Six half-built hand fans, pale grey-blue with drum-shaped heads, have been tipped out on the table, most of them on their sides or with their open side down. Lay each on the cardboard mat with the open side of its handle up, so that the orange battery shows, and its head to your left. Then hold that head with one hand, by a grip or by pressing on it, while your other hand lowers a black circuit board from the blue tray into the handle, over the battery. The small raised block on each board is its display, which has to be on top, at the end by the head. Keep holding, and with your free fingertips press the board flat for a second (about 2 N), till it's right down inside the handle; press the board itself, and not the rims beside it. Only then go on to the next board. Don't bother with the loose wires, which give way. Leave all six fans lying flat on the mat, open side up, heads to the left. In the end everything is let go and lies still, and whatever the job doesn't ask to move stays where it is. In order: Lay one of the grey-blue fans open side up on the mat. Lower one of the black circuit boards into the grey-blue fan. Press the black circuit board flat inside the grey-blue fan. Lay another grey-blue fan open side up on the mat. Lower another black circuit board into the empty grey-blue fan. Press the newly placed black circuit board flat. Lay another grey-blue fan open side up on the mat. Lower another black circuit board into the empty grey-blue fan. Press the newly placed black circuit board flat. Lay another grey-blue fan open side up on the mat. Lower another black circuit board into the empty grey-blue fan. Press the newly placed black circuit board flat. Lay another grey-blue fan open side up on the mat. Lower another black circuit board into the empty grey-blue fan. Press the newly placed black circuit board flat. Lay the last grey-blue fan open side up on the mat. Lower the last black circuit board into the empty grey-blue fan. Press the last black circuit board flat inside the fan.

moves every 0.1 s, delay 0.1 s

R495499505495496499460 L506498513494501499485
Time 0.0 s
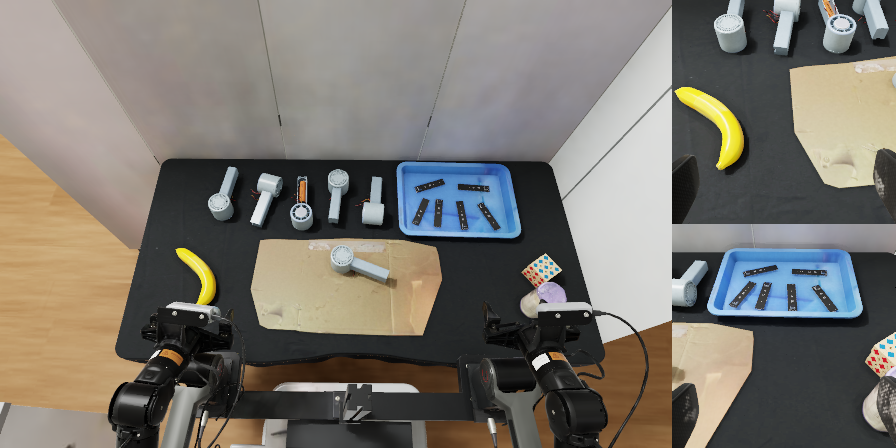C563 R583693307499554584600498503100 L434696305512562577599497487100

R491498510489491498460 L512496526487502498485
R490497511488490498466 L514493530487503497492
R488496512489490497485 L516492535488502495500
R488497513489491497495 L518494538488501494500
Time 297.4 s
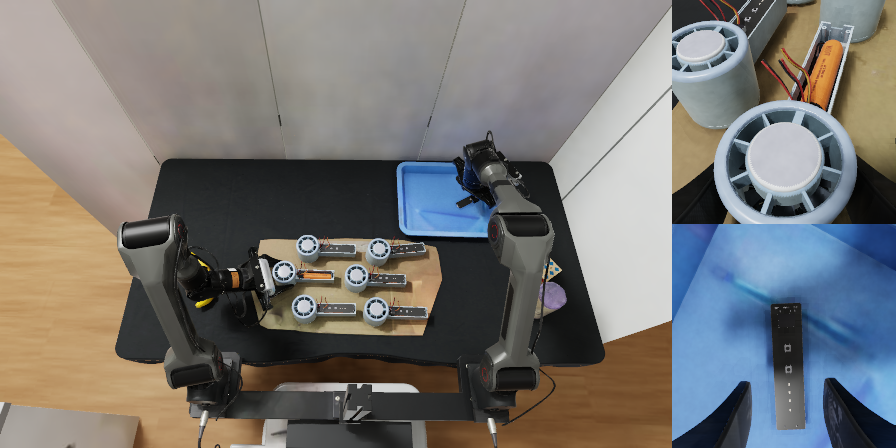C563 R593744400523597512547500412038 L468747342580552528531505405059

hold
hold
hold
hold
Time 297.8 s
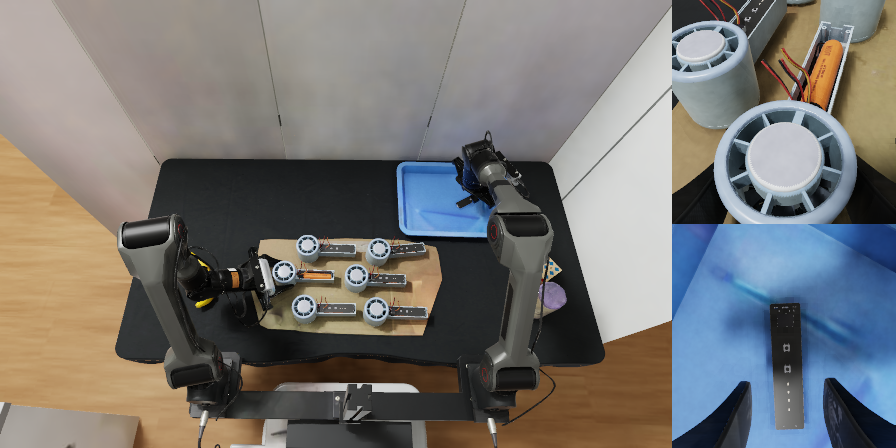C563 R593744400524596512547499412038 L468747342580552528531505405059

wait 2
R499506500
R499512499
R499515499
R499515498500499501500
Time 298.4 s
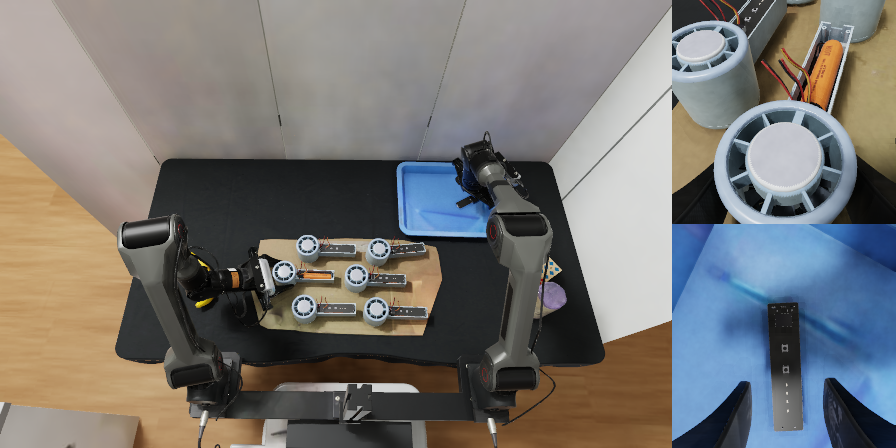C563 R593745400525596511547498412038 L468747342580552528531505405059

R499514499
R499513500
R500513500
R500513500
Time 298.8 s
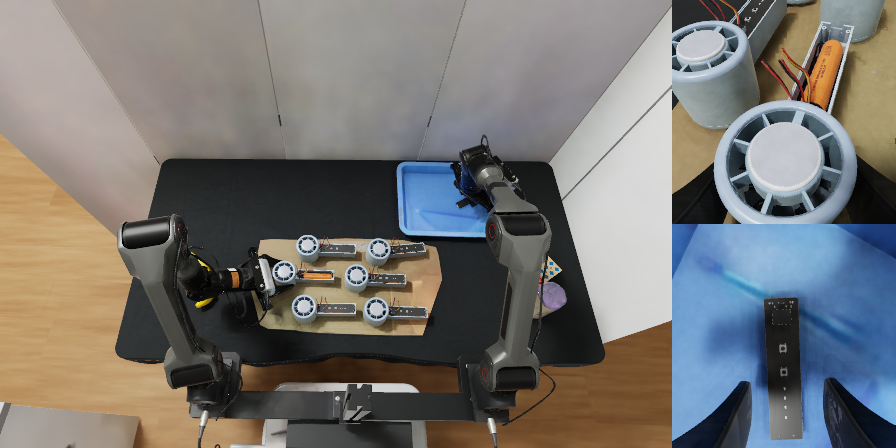C563 R593749399524596511547498412038 L468747342580552528531505405059

R501511500
R501509500
R501506500
R501505500
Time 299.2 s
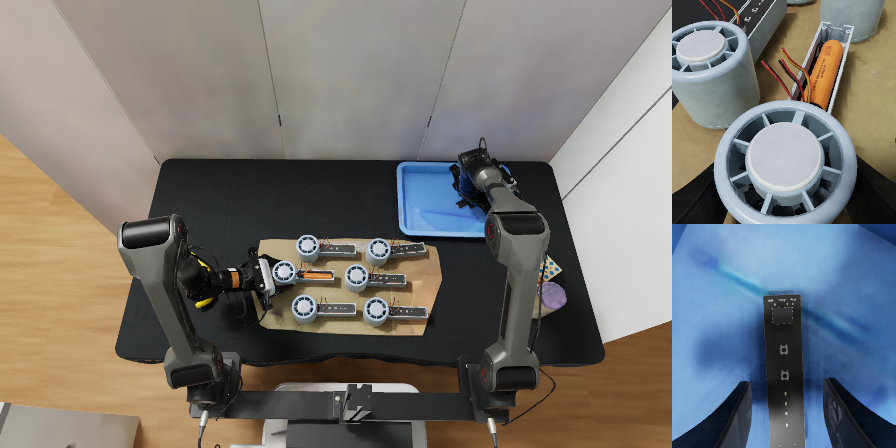C563 R592751399524596511548499412038 L468747342580552528531505405059

R501504500
R501504500
R501504500
R501503499
R501502499
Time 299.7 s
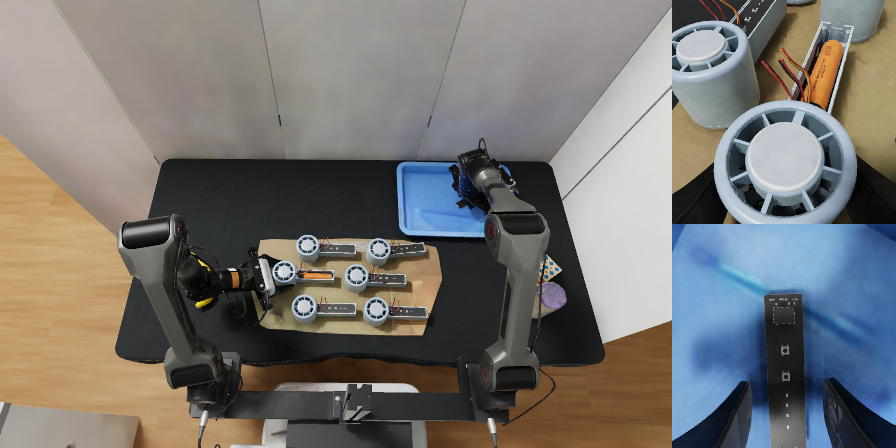C563 R592752399524596512548499412038 L468747342580552528531505405059

hold
hold
hold
R500500500500500500476
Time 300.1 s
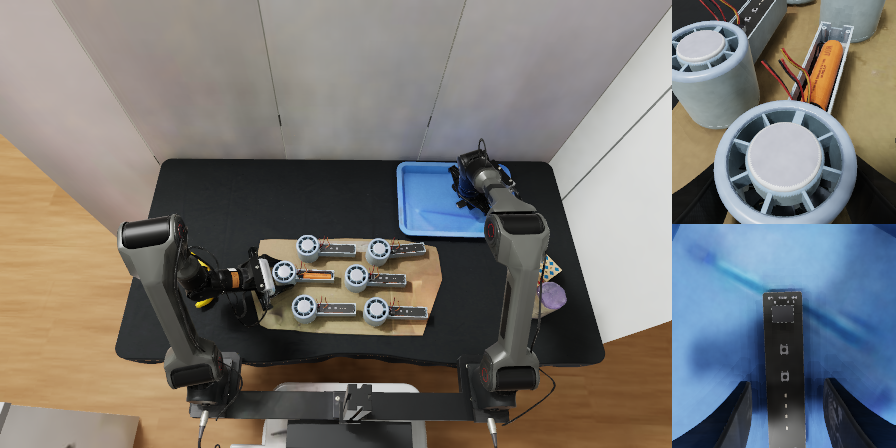C563 R592752399524596512548499412038 L468747342580552528531505405059

R500500500500500500476
R500500500500500500487
R500500500500500500494
R500500500500500500495
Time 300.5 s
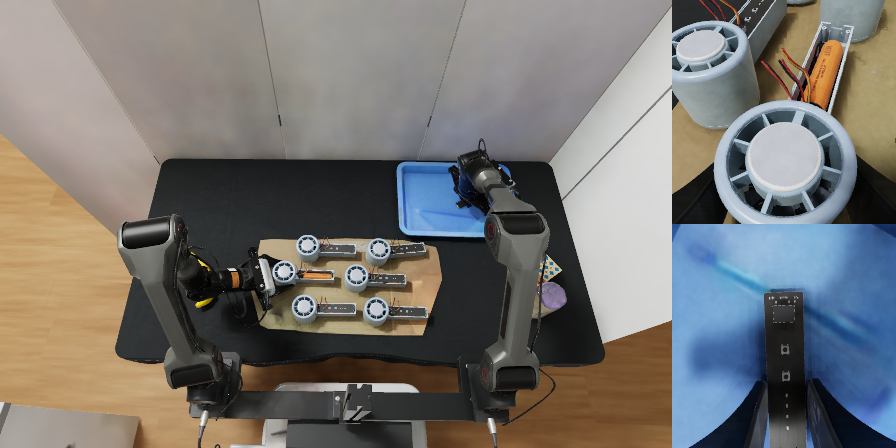C563 R592752399524596512548499412020 L468747342580552528531505405059

R500500500500500500495
R500497500500500500505
R500495500
R498486499500498499500
R495478498499496499500
R486471496499489499500
R477466493499483499500
R468467491499478499500
R464470488498475499500
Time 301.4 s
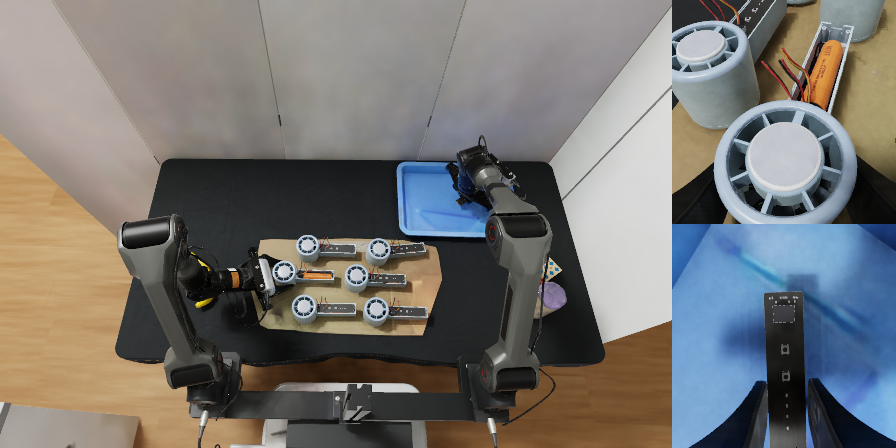C563 R589745398523596514558498418020 L468747342580552528531505405059

R463474486497475499500
R464475485497475499500
R464476484498475499500
R464477484498475500500
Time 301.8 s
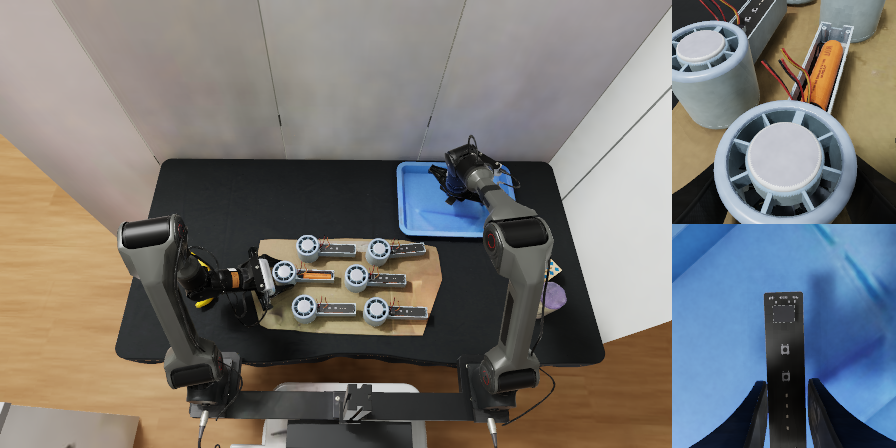C563 R578738395520596518578495438020 L468747342580552528531505405059

R464479483498475500500
R464480483498475500500
R464482482498474500500
R464483482499474500500
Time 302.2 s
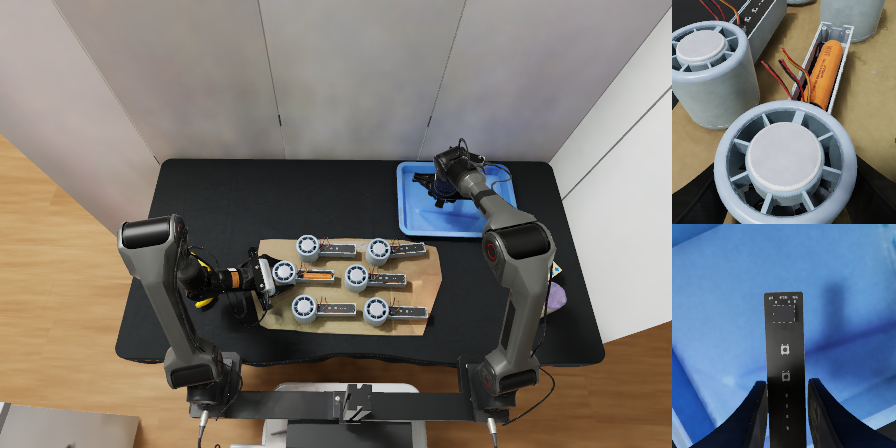C563 R567732390516597521592493462020 L468747342580552528531505405059

R463484481499474500500
R463484482499475501500
R462485483500475501500
R463486482500475501500
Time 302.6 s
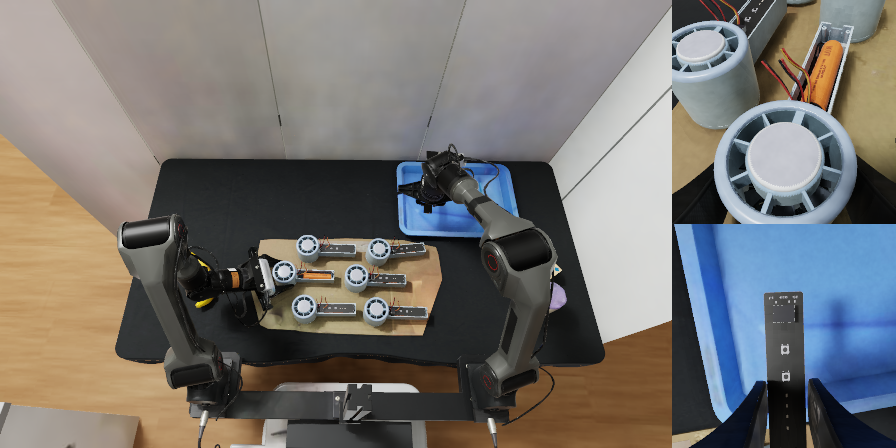C563 R556729384510597522599492489020 L468747342580552528531505405059

R463488481500474501500
R463489481500474502500
R462490481501474502500
R462490481501474502500
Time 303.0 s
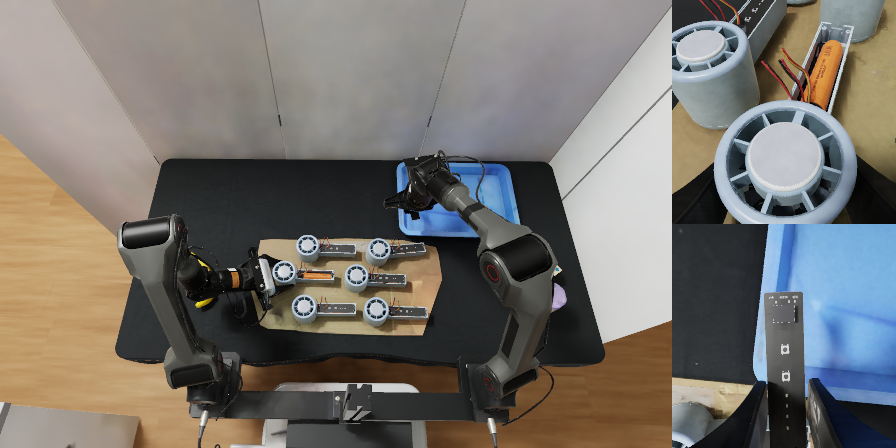C563 R547727379505598522599492514020 L468747342580552528531505405059

R462491481501474502500
R462492480501474502500
R462493479501475503500
R462494479501475503500
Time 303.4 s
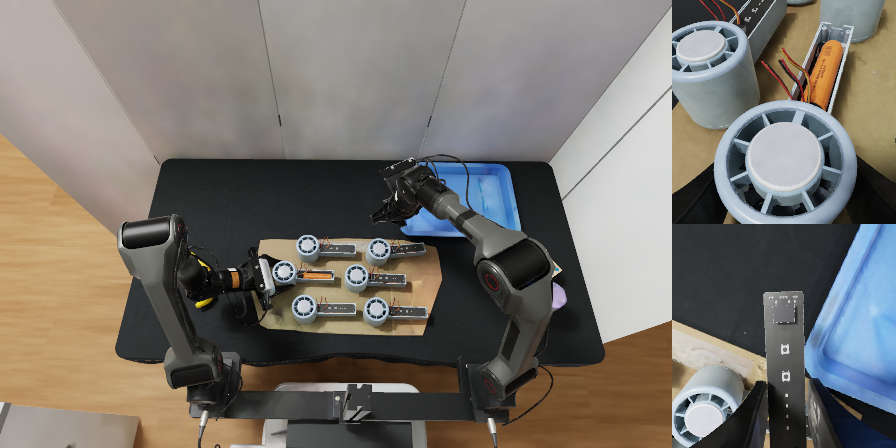C563 R535726371497598521589493544020 L468747342580552528531505405059

R461495479501475503500
R461496478501474503500
R461498478501474503500
R461500477501474503500
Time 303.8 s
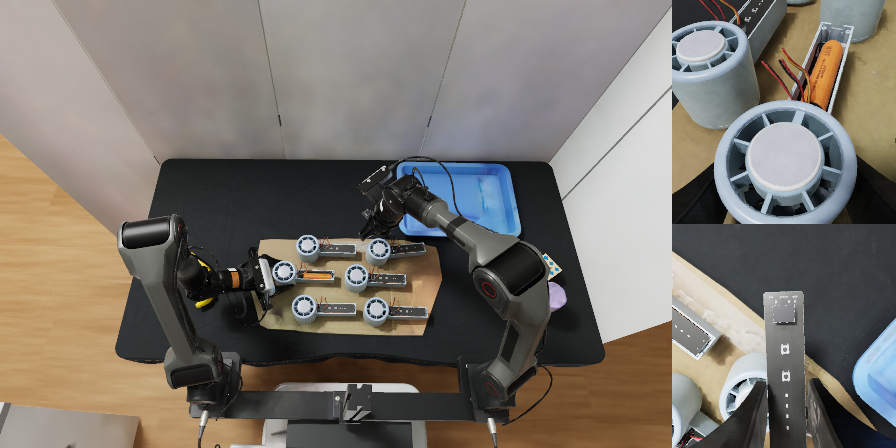C563 R524726365490598519574495567020 L468747342580552528531505405059

R461502476501475503500
R461505476501475503500
R460509475500474502500
R460512474500474502500
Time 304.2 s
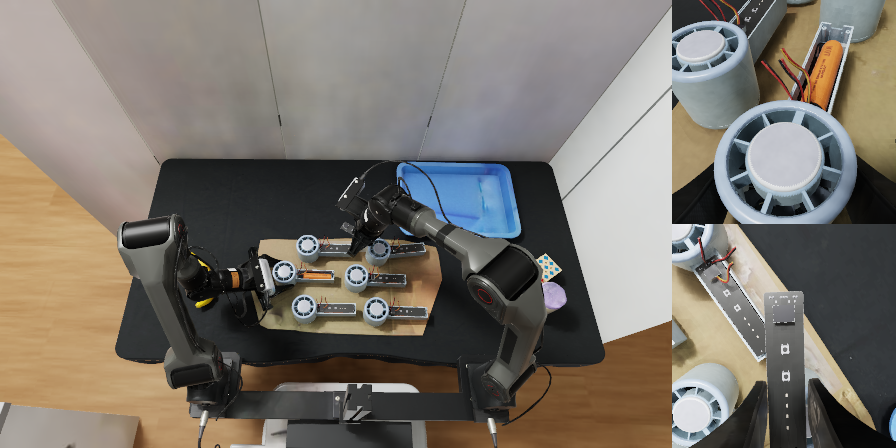C563 R512727358483597516552495585020 L468747342580552528531505405059

R460514474500475502500
R461513476501477503500
R469508483501483503500
R473506486501486503500
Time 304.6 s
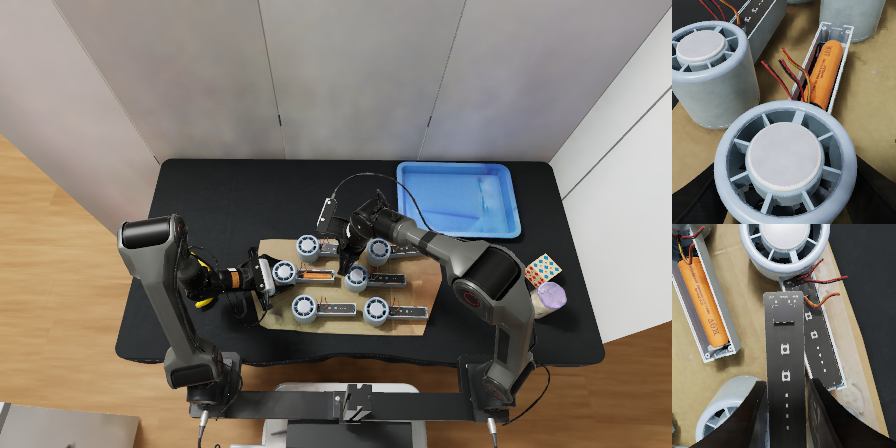C563 R502733349480597509528496596020 L468747342580552528531505405059

R476506488500488503500
R477505489500489503500
R479504490500490503500
R481503492501492503500
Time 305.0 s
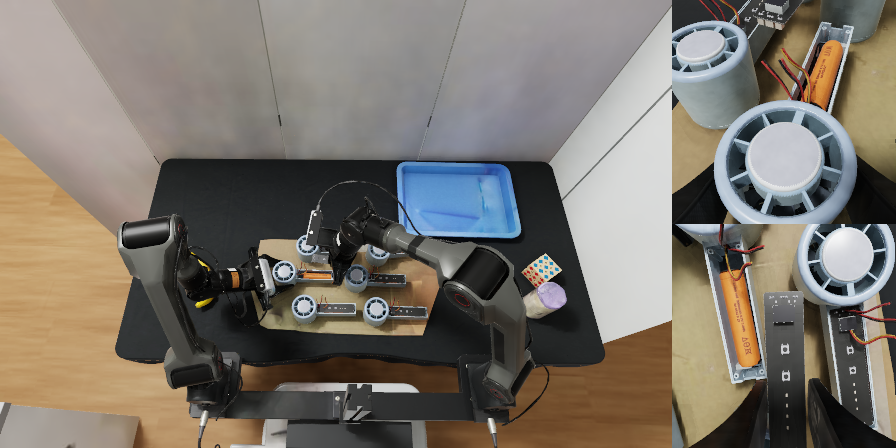C563 R496736345478597506515497599020 L468747342580552528531505405059

R485500495501494503500
R487500496501496503500
R487499496500496503500
R486500496500496503500
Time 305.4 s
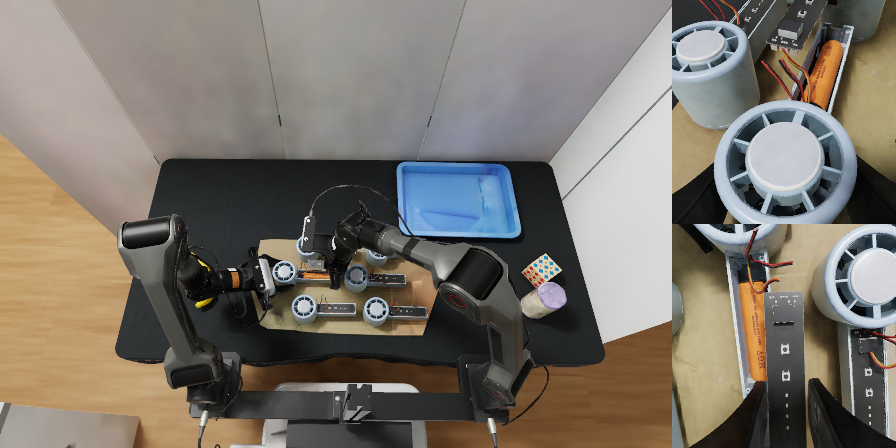C563 R494738344477597505509497600020 L468747342580552528531505405059

R486501495500495503500
R486501495500495503500
R488499496500496502500
R490497498501498502500
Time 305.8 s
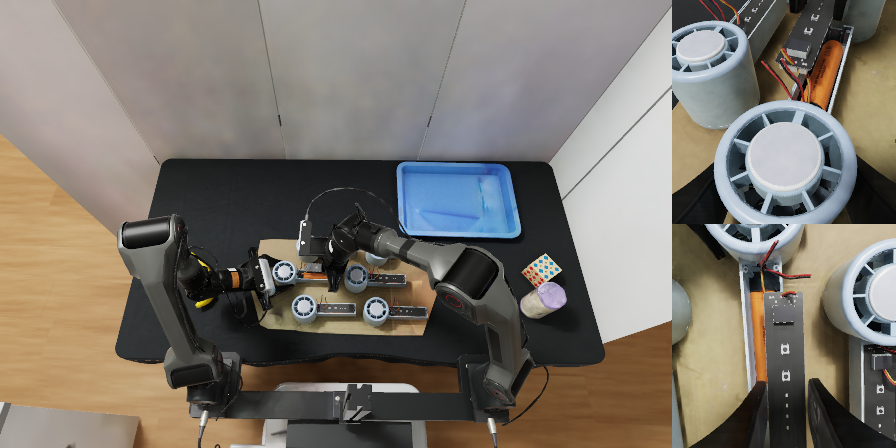C563 R492739342476597504504497600020 L468747342580552528531505405059

R492496499
R493496499
R494496500
R494496500
R495497500
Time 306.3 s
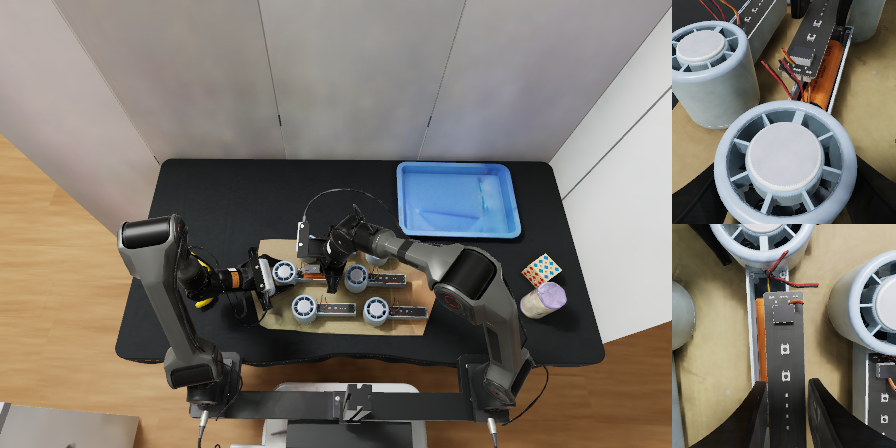C563 R491739342476597504503497600020 L468747342580552528531505405059

R496497500
R498498500
hold
hold
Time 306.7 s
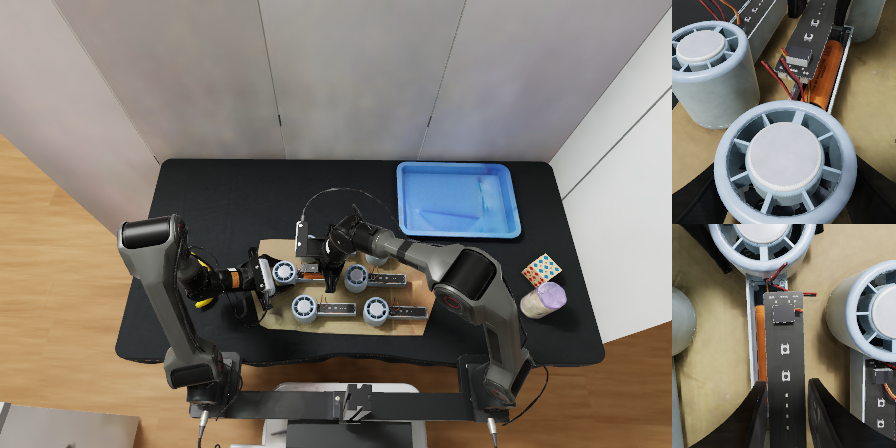C563 R490739342475597504503496600020 L468747342580552528531505405059

hold
R498502497
R497505496
R496507494
R498508494
R499510494
R500512494
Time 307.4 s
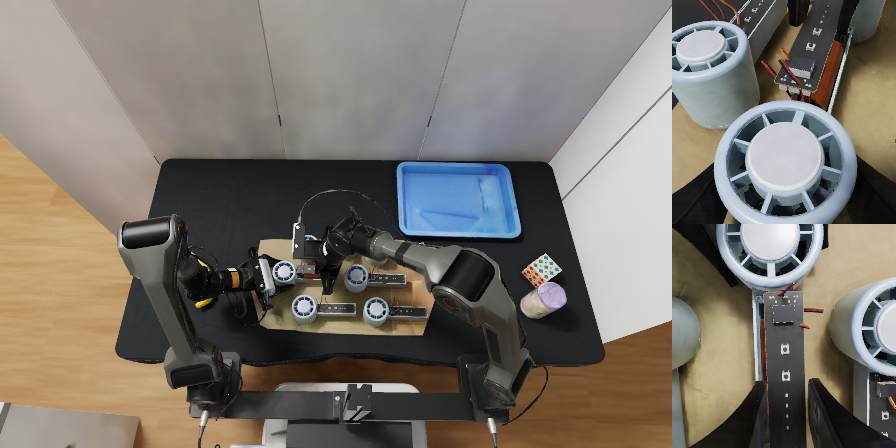C563 R488739341473596505502495600020 L468747342580552528531505405059

R501511495
R502510496
R502508497
R502507497
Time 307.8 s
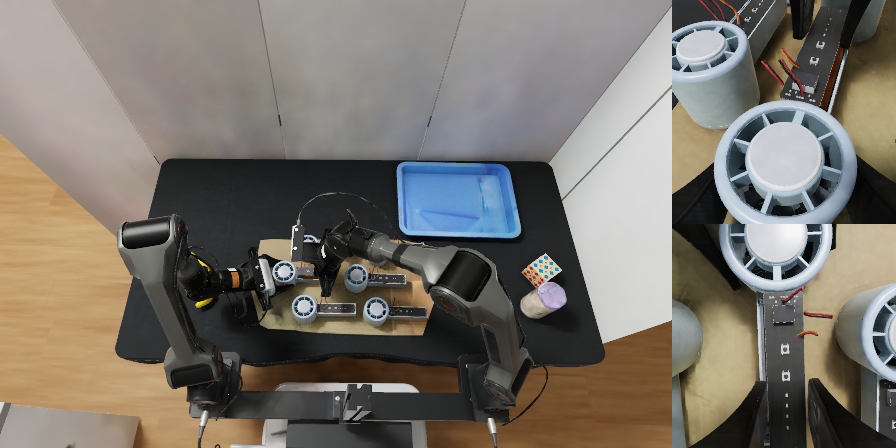C563 R487740340473596505502495600020 L468747342580552528531505405059

R502506497
R502505497
R502505497
R502505497
R502505498
R502503499
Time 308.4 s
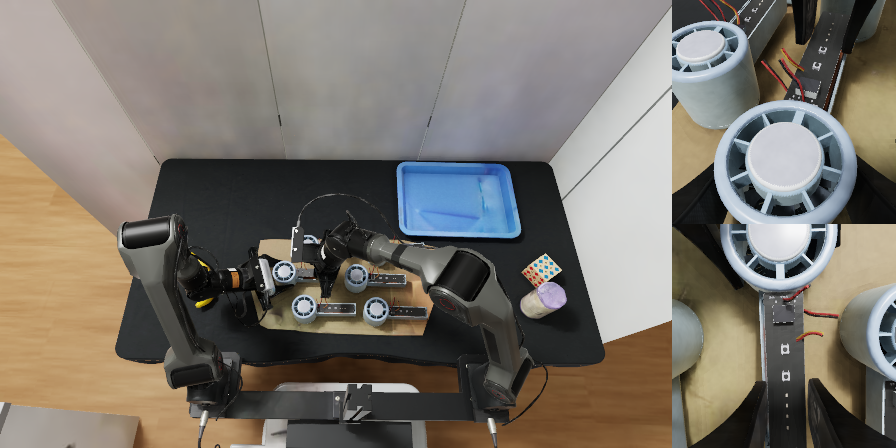C563 R487741340474596505503496600020 L468747342580552528531505405059

R502502500
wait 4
R501502501499501500500
R501502501
R501501501
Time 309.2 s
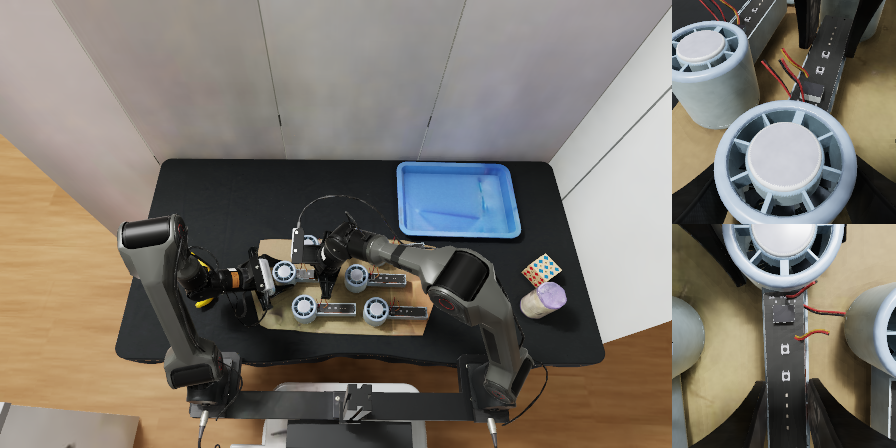C563 R487742339474597504502496600020 L468747342580552528531505405059

hold
hold
R501500501499500500514
R500500500499500500511
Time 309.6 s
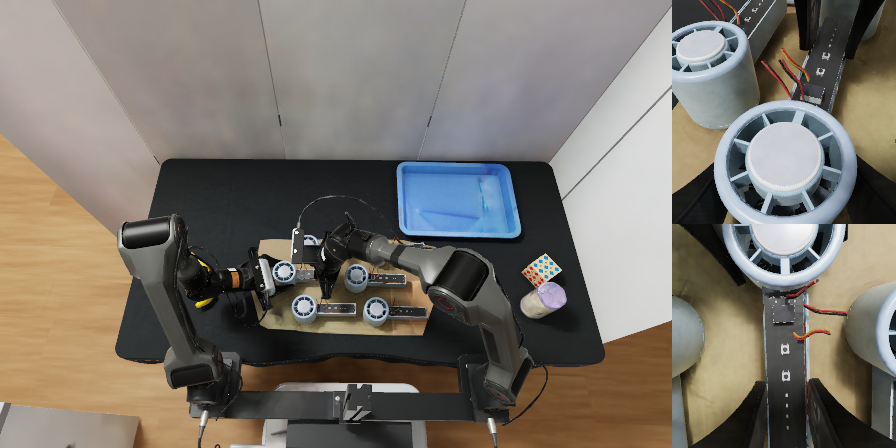C563 R487743339475597504503497600022 L468747342580552528531505405059

R500500500499500500506
hold
hold
hold
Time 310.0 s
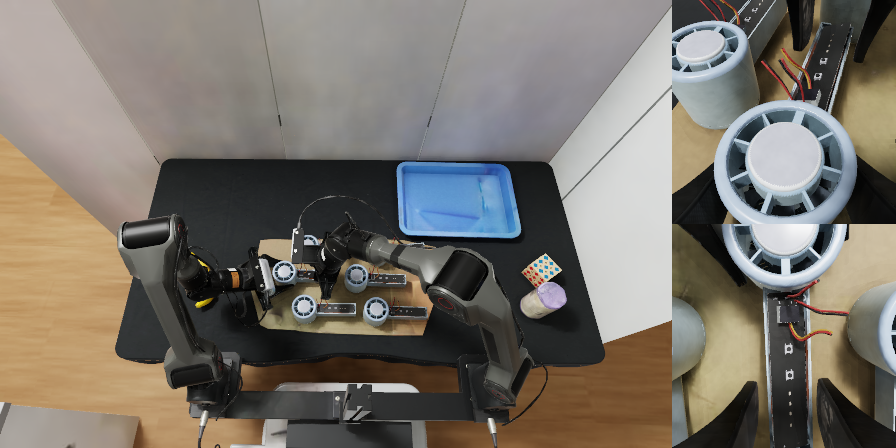C563 R487743339474597503503497600030 L468747342580552528531505405059

hold
R500499500
R500496500
R500494500
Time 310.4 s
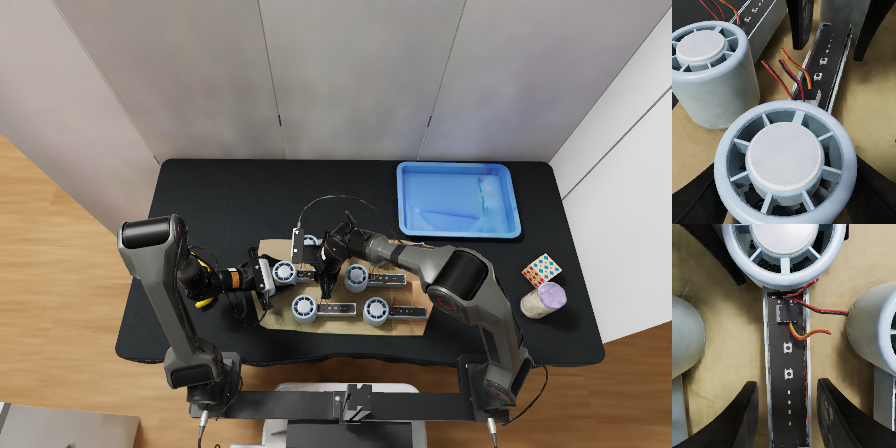C563 R487743339475597503503498600030 L468747342580552528531505405059

R500494500
R500493500
R500494500
R500494501
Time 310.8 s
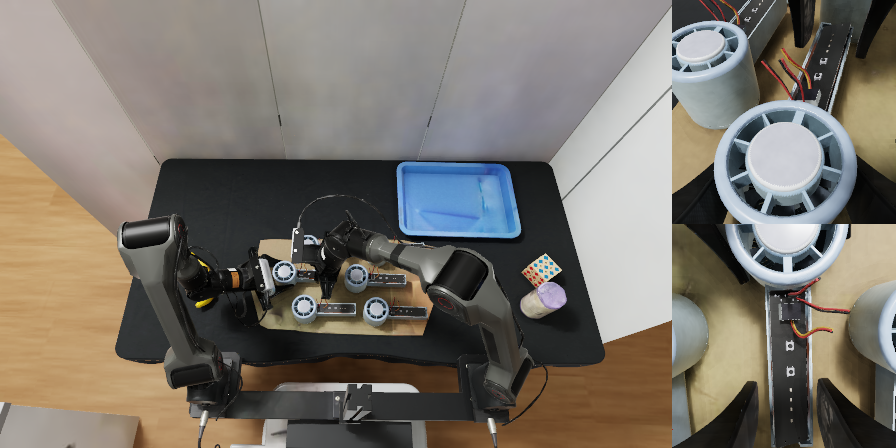C563 R488742339475597502502498600030 L468747342580552528531505405059

R499494501
R499494501
R499494501
R499494501
R499495501501500501470
R499496501501500501470
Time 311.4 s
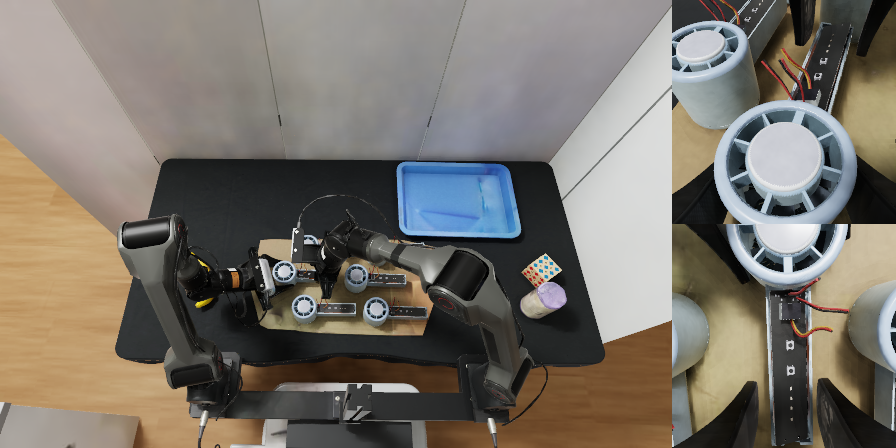C563 R488742339475597502502498600023 L468747342580552528531505405059

R500498501501500500484
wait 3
R500501500
R500503500
R500505500
R500506500
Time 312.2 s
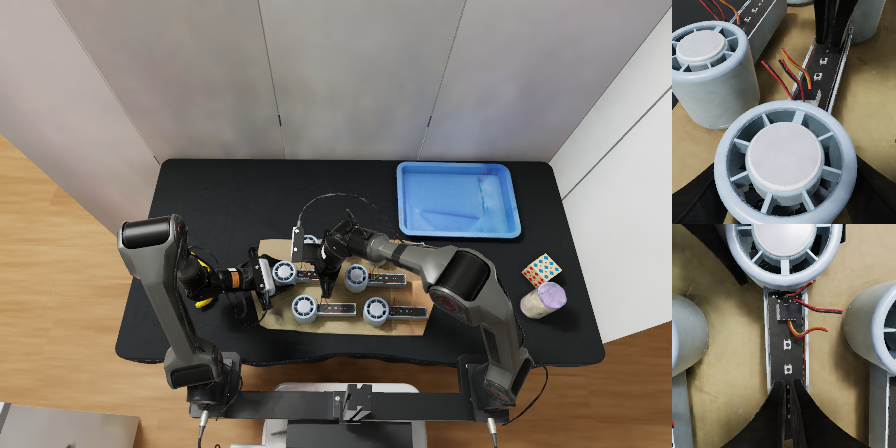C563 R487741339475597503503498600000 L468747342580552528531505405059

R499506500
R500506500
R500506500
R500506500
R500506500
R501506500
R501506499
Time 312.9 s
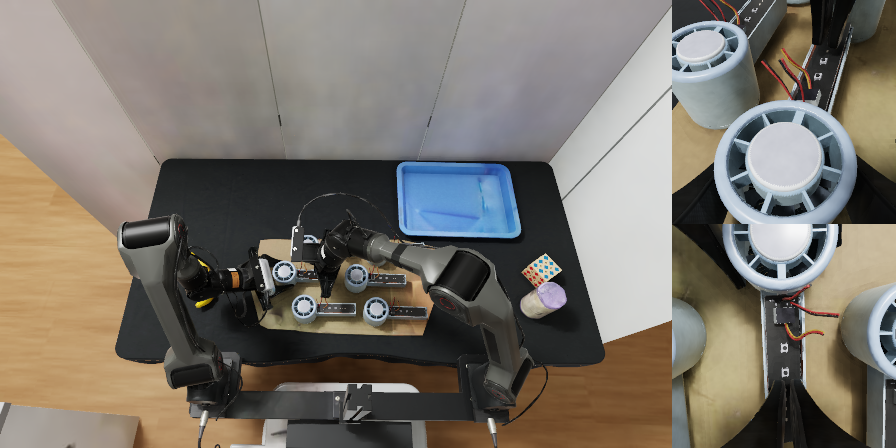C563 R487741340474597504503497600000 L468747342580552528531505405059

R501505499
R501503499
hold
hold
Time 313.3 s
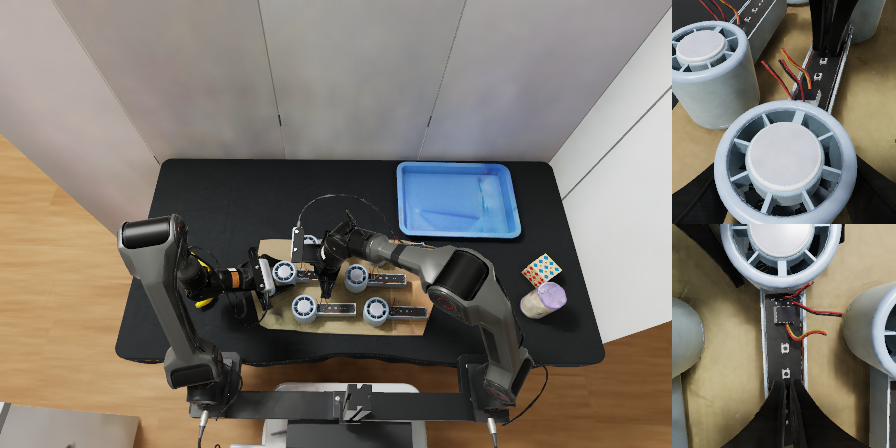C563 R487742340474597504503497600000 L468747342580552528531505405059

R501504499
R501506499
R501508499
R502510498
R502512497
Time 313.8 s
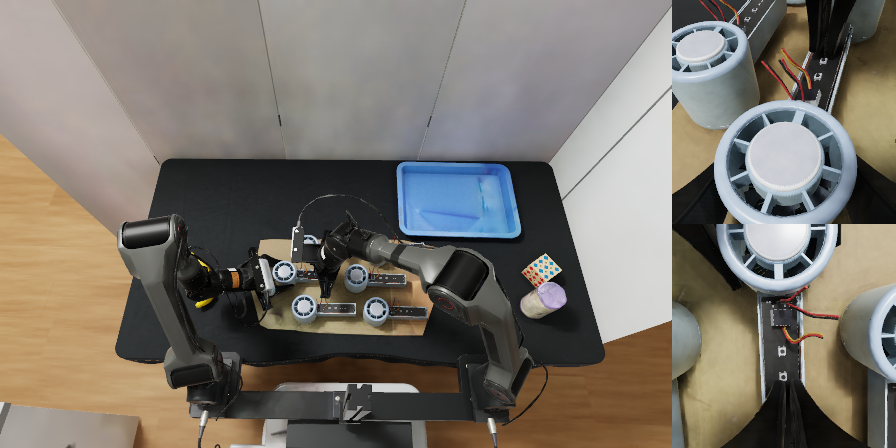C563 R487742340473596505503496600000 L468747342580552528531505405059

R503514497
R504514496
R505515495498500498500
R506515494497500497500
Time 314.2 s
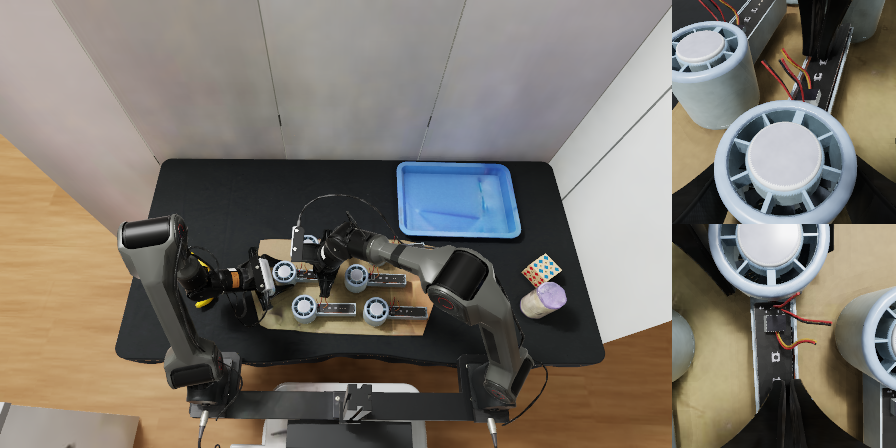C563 R486743341472596506504495600000 L468747342580552528530505405059

R506514493497499497500
R506514493497499497500
R506514493496499497500
R506514493496500496500
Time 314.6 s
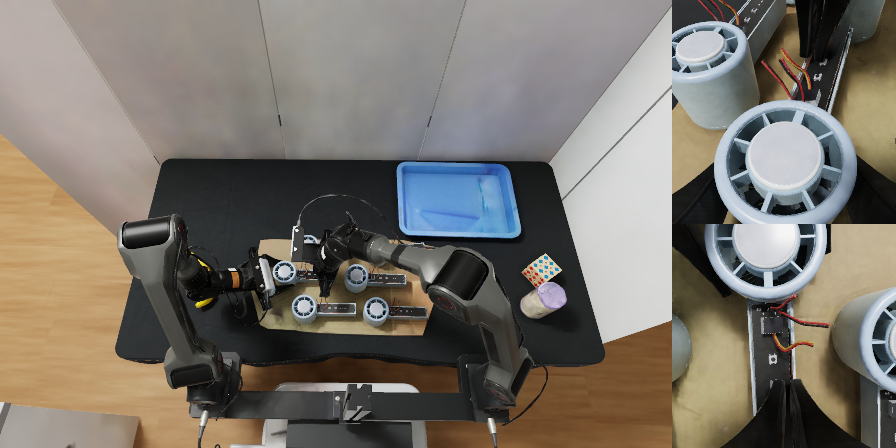C563 R486743341471596507504494600000 L468747342580552528530505405059

R506514492496500496500
R506513493497500496500
R506512493497499496500
R506513493497499496500
R506512493497499497500
R505511493497500497500
R506511493497500497500
R506511493497500497500
R506511493497500497500
R506511493497500497500
R506511493497500497500
R506511493497500497500
R506511493497500497500
R505511493497500497500
R505511493497499496500
R506511493497499496500
R505511493497500497500
R505511494497500497500
R505511493497500497500
R506511493497499497500
R505509495497499497500
R504506497497500496500
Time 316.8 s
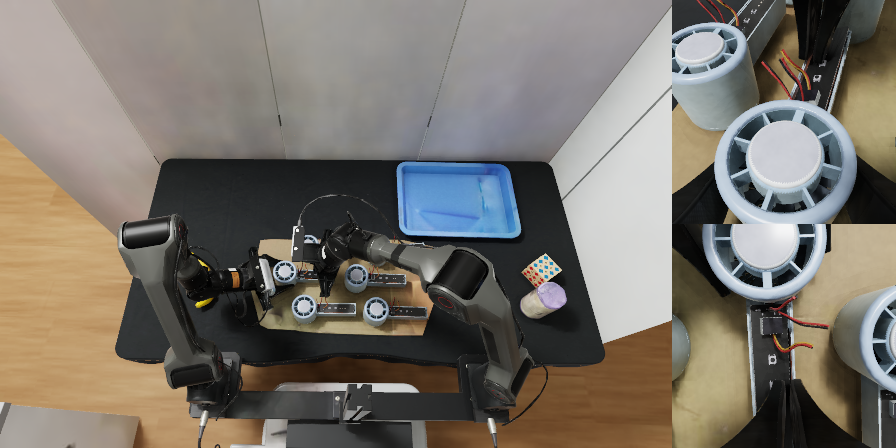C563 R486743342471595506504494600000 L468747342581552528530505405059

R503505498497500496500
R502503500498500497500
R501502501
R501500502
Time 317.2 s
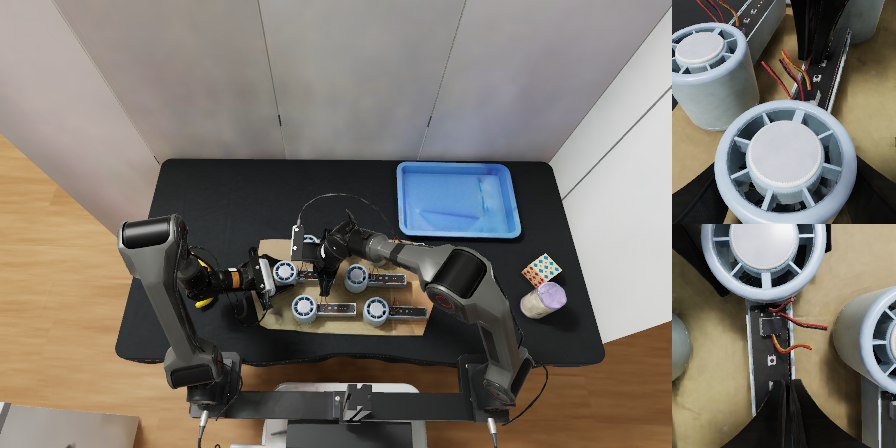C563 R486743342472596505504496600000 L468747342581552528530505405059

hold
hold
R501498501
R501496501
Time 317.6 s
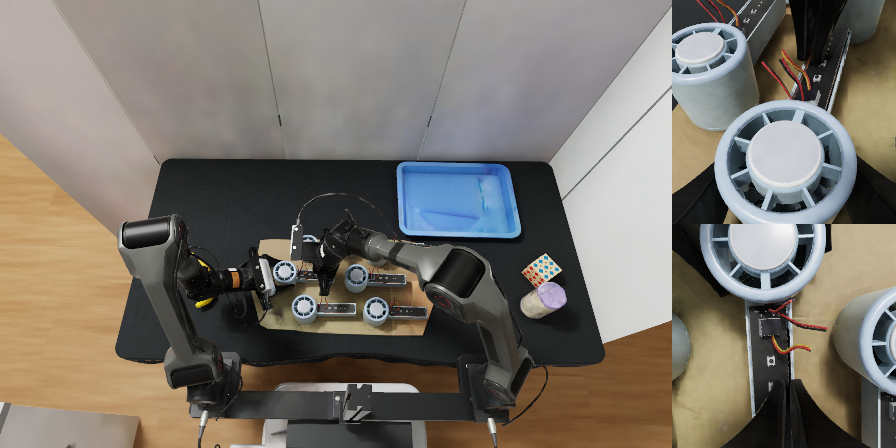C563 R486743342473596504503496600000 L468747342581552528530505405059

R501494501
R501493501
R501492501
R501493501
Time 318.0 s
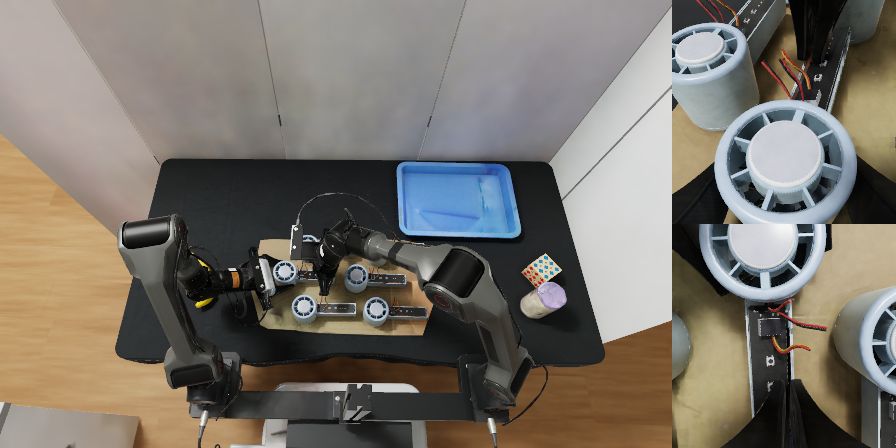C563 R486743342474596504503497600000 L468747342581552528530505405059

R500493502
R500493502
R500493502
R499493501
R499493501
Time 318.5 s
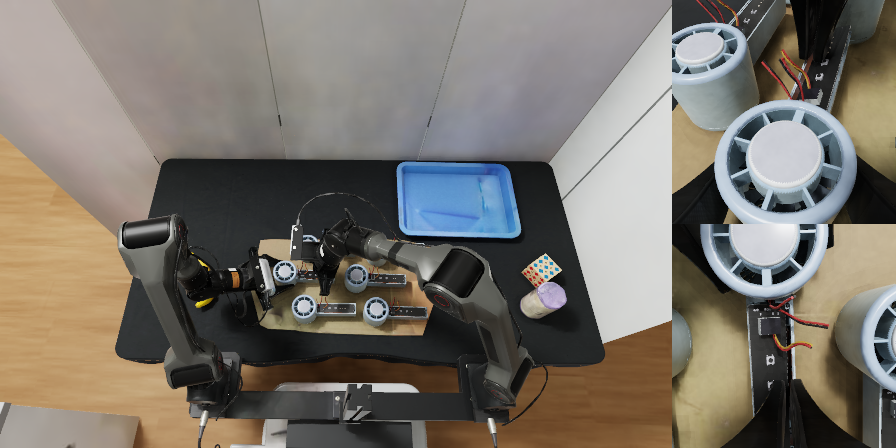C563 R487743341475597503503497600000 L468747342581552528530505405059

R498493502
R498494502
R498494502
R498495502
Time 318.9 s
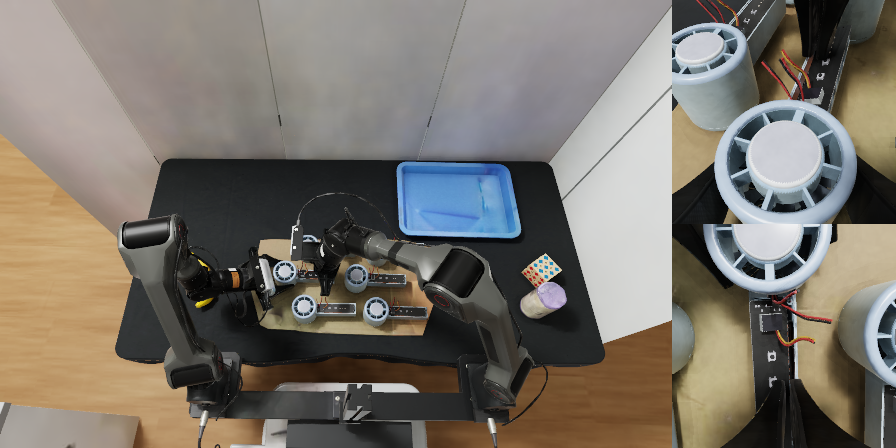C563 R487743341476597503503498600000 L468747342581552528530505405059

R498495502
R498495502
R498496502
R498497501
R498498501
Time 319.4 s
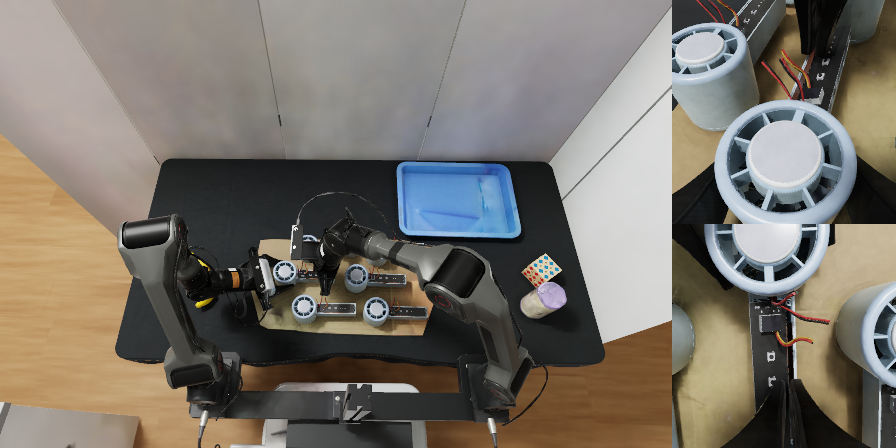C563 R487742341475597503503498600000 L468747342581552528530505405059

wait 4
R501499497
R502498494
R502499492
R503502491
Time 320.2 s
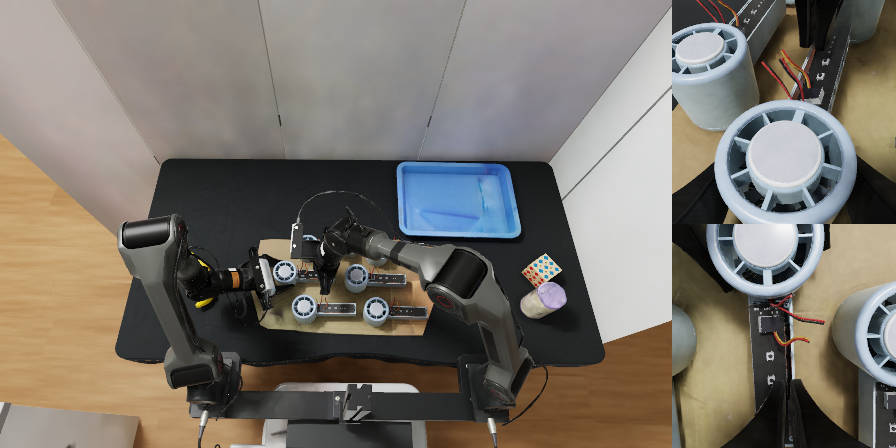C563 R487741341474597504503497600000 L468747342581552528530505405059

R502503492
R501504494
R500503496
R500503496
